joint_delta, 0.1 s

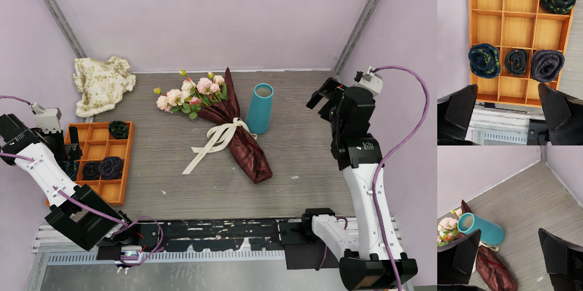R joints 0 51 62 -27 14 24, 309 -325 342, 93 -22 -28, -31 -90 -32, 86. L joints 47 71 67 -54 21 36, 220 489 201, 60 12 -79, 12 -99 -6, 86. Camera -184 -7 953, 49 0 -87, -1 -100 -1

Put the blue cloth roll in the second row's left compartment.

L497499502498500499501
